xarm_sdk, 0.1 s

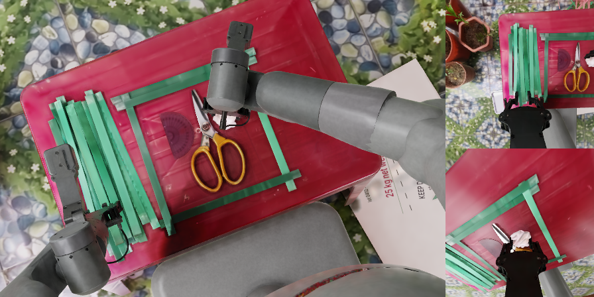R 418 -51 31, 4 -1 -100, -49 -87 -1, 41. L 313 236 117, 34 1 -94, 1 -100 -1, 25. Camera 164 55 1179, 16 -6 -98, -36 -93 0
right.set_servo_cartesian([417.6, -51.3, 31.4, -179.6, -2.5, -29.6])
right.set_gripper_position(496)
left.set_servo_cartesian([313.0, 235.8, 117.1, -179.7, -19.8, 0.4])
left.set_gripper_position(306)

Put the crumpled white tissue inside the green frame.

right.set_servo_cartesian([415.0, -50.4, 22.6, -179.7, -2.5, -29.8])
right.set_gripper_position(434)
left.set_servo_cartesian([313.0, 235.8, 117.0, -179.7, -19.8, 0.4])
left.set_gripper_position(310)
